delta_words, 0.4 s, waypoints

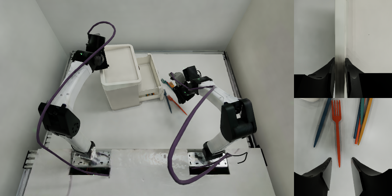R 205 862 488, -25 91 32, 79 0 62, 33. L -239 688 591, -18 70 69, 97 0 25, 15. Camera 950, 0 87 50, 100 0 0

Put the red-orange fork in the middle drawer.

R left 7 down 29 near 2 tipnear 1 ccw 1 open 1 L right 1 down 6 tipnear 1 close 15
